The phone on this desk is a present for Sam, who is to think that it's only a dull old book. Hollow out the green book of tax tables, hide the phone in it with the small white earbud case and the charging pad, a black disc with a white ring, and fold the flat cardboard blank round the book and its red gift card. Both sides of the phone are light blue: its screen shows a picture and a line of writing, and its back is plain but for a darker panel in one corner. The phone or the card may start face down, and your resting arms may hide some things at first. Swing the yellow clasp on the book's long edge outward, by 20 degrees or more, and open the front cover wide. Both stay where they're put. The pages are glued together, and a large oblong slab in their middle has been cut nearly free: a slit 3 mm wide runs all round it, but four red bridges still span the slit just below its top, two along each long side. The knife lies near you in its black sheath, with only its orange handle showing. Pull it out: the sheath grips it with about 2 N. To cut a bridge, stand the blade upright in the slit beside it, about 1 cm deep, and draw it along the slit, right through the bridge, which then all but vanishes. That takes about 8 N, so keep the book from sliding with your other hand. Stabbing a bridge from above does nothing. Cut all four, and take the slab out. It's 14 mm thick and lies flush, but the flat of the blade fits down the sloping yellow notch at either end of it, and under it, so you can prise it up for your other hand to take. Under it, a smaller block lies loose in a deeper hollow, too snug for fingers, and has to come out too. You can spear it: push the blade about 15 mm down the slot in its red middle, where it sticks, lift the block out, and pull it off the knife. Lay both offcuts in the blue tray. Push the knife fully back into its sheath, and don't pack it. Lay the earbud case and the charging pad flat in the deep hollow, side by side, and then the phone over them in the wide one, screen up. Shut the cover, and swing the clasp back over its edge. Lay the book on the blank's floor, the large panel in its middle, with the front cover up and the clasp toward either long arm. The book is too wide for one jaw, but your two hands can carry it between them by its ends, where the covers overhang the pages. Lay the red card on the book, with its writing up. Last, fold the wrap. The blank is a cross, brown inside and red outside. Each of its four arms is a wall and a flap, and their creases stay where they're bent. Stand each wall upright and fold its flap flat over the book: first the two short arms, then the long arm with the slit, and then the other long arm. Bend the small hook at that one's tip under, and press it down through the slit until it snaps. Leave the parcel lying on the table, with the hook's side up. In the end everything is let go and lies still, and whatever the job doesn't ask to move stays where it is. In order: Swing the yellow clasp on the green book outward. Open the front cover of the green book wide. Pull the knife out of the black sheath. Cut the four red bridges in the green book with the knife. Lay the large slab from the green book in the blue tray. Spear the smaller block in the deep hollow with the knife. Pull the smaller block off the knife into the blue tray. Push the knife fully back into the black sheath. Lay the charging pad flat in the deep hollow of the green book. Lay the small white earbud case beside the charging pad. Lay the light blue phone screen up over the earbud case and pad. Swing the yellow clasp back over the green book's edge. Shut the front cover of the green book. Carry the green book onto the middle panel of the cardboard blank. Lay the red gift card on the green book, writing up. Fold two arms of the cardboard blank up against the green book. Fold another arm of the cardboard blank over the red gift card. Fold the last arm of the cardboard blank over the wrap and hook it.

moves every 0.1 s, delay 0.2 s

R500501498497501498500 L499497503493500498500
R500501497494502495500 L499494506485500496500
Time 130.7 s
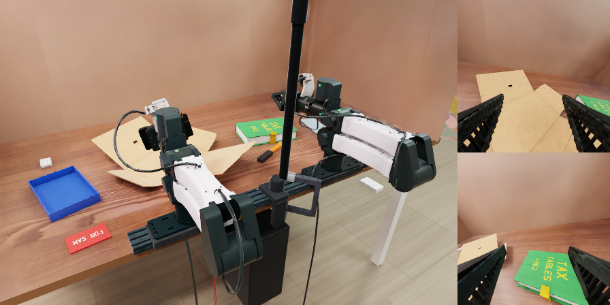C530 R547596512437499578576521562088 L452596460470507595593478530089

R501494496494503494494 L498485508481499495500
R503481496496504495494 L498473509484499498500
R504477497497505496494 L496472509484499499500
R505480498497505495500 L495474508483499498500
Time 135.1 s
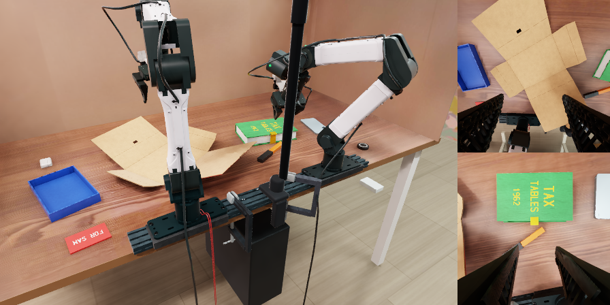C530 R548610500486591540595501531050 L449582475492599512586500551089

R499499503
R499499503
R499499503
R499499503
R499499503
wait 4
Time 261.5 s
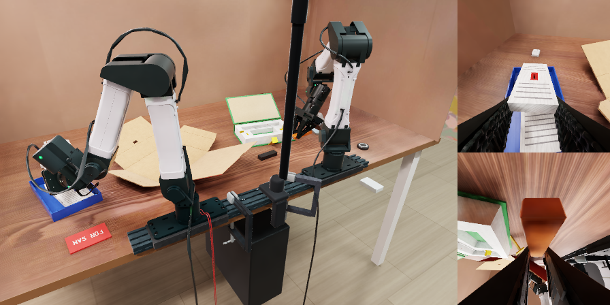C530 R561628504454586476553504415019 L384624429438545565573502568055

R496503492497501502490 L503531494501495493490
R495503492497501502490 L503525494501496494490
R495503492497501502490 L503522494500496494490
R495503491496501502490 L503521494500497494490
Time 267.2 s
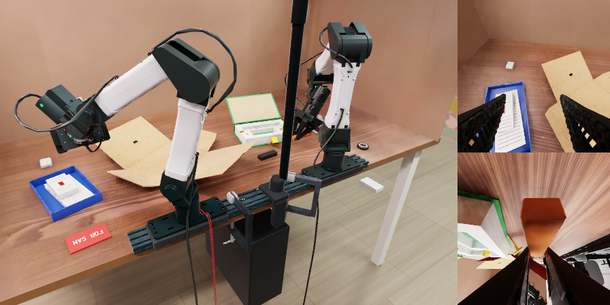C530 R560629502453584474552503415019 L397601447461554575586493550082

R499501498 L503508526495507497500
R499501498 L506508525495507497493
R499501498 L508508528494508498493
R499501498 L513508535494510498500
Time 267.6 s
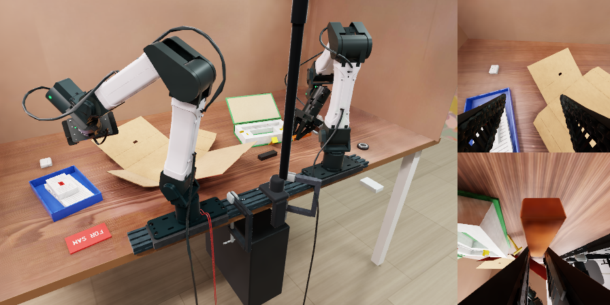C530 R560629502453584474552503415019 L401601458472557577591492540078

R499500498 L507508526495507498500
L509509524494507499500
L512509527494507499500
L518510533493510499500
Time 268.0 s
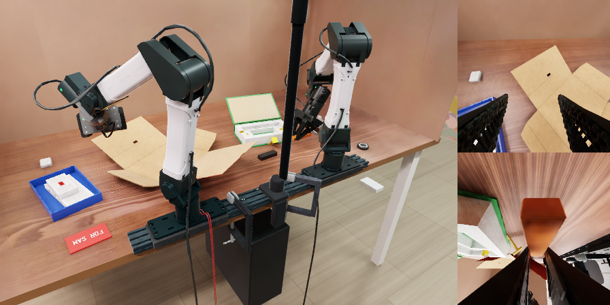C530 R560629502452584473552503415019 L408602468482561578595491529076

L511509524494507499500
L512509523494506499493
L515509525494507499493
L522510530494510499500
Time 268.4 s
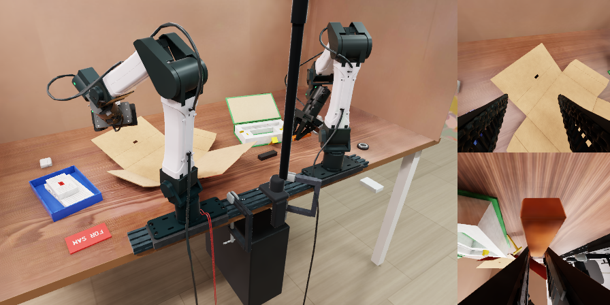C530 R560629502452584473552503414019 L416603477492564576598491518072

L514510522494507499500
L515510521494506500500
L519510523494507500500
L526511527493510500500
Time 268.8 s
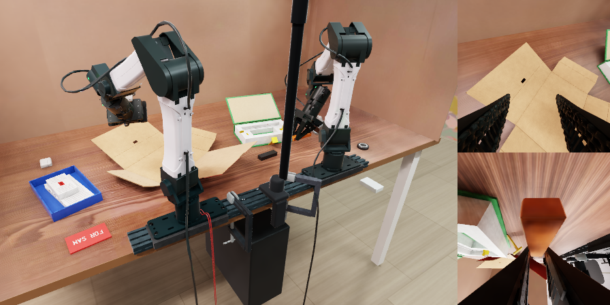C530 R560629502452584473552502414019 L424604485501567574599491506069

L517511520494507500500
L517510519494506501493
L521510520494507501493
L529511524493509501500
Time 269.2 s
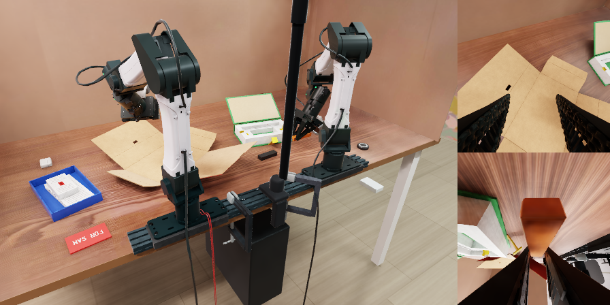C530 R560629502452584473552502414019 L434605491510570571599491495066

L520511518494506501500
L520512516494506501500
L523512516494507502500
L532512519493509502500
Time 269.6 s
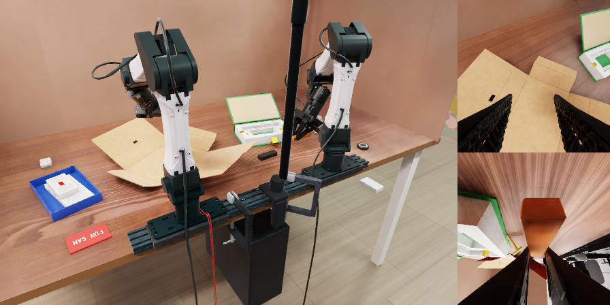C530 R560629502452584473552502414019 L445605497517573566598491484063

L523511515494507502500
L522511514494506502493
L525512514494507503493
L533513515494509503500
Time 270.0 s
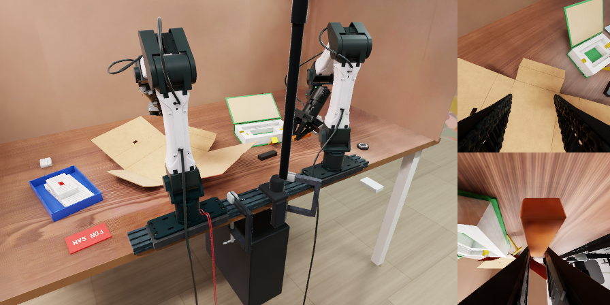C530 R560629502452584473552502414019 L456606501524576561596491473059

L524512512495506502500
L523512510494506503500
L527512510494507503500
L535513511494509504500
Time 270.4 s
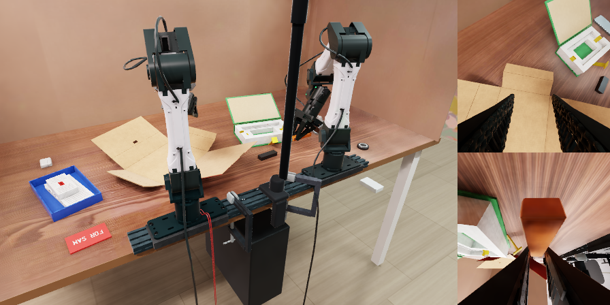C530 R560629502452584473552502414019 L467607503529578555593491463056

L525513509495506503500
L525513507495506504494
L528513506494507504494
L536513506494509505500
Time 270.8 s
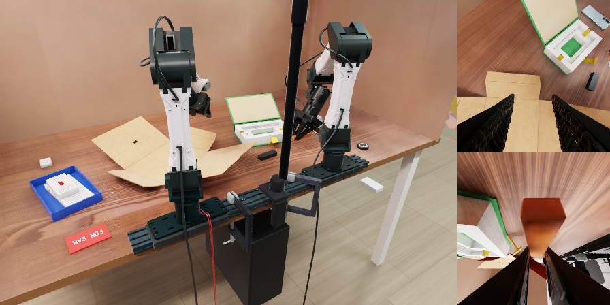C530 R560629502452584473552502414019 L479609504533581549588492453054

L526513507495506504500
L525513505496506504500
L528514503495507505500
L536514501495509505500
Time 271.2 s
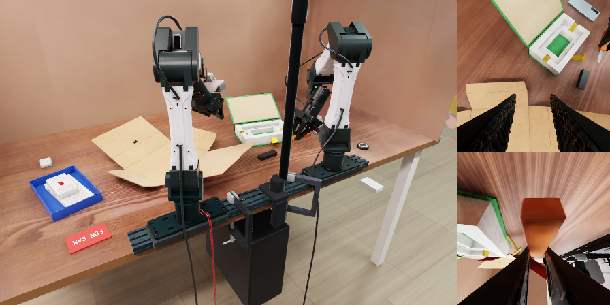C530 R560629502452584473552502414019 L491609504536583542582493444051

L527513503496506505500
L526513501496506505493
L528514499496506506493
L536515497495509506500
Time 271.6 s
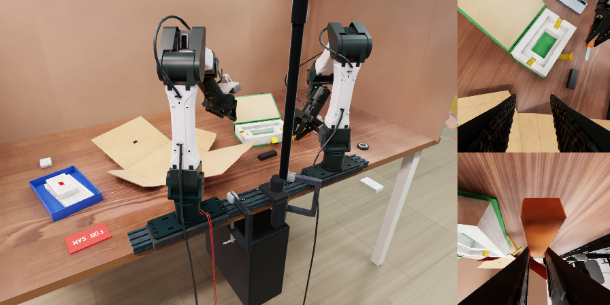C530 R560629502452584473552502414019 L503610503538585536576493435048

L527514499496506505500
L525514498497506505500
L528514496497506506500
L535515493496509507500
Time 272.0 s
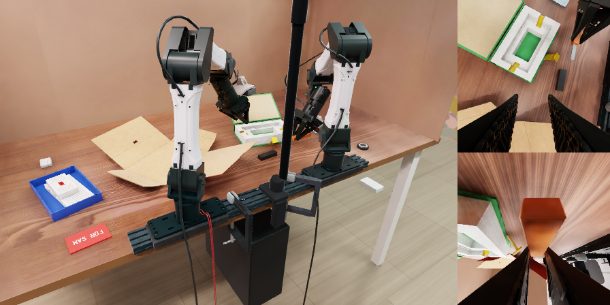C530 R560629502452584473552502414019 L514612500539587529568494427045

L527515496496506506500
L525516495497506506494
L525517493498506507494
L529518491497507507500
